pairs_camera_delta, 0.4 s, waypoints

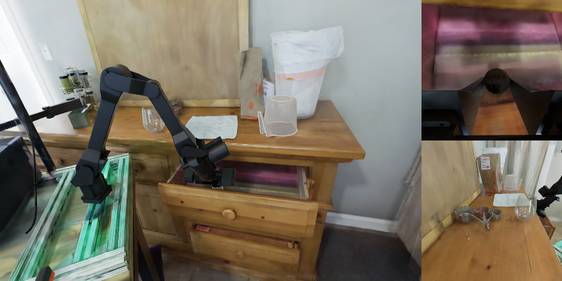R 20 159 770, 35 54 77, 91 -1 -41, 40. Camera 351, -10 -88 -46

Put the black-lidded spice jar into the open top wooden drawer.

position x=+1 y=+6 z=+3 rotation rx=-0.1 ry=+0.0 rz=-0.1 grip=-7
